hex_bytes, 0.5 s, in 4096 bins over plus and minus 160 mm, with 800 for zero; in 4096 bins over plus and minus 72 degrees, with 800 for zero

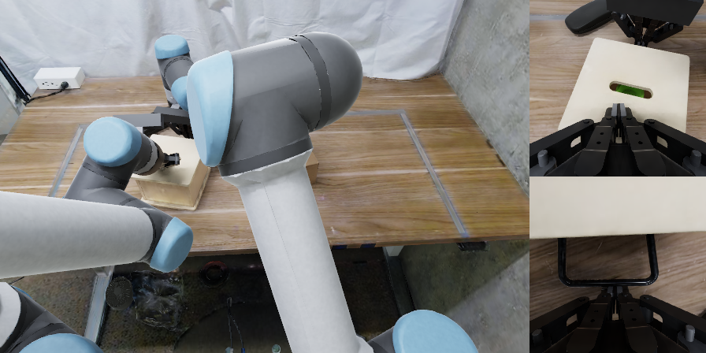R -208 694 735, 0 100 0, -98 0 19, 1. L -245 602 555, -4 81 58, 100 0 8, 1. Camera 736, 0 76 65, 100 -1 0

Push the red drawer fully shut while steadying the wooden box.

7F88067ED7FD7FC800FFF7F97EE7F37FF7FF800FEC
